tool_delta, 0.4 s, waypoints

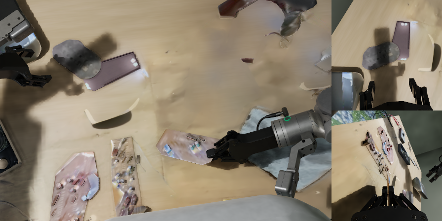R 96 808 130, -92 33 -22, -39 -84 38, 3. L -281 780 322, 46 82 35, 60 0 -80, 67. Camera 920, 0 96 27, 100 0 0

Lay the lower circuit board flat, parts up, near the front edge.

R520450507503508451497 L500500500
